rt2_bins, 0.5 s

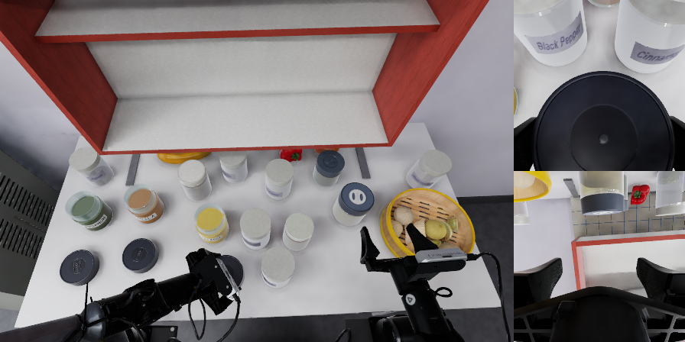R 193 -285 186, 98 7 -18, -6 100 6, 100. L 138 82 76, 34 -54 -77, -85 -52 -1, 88. Camera -5 1 803, 51 -1 -86, -3 -100 -1

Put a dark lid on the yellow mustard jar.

0 128 128 128 128 128 128 0 197 156 186 95 107 194 133
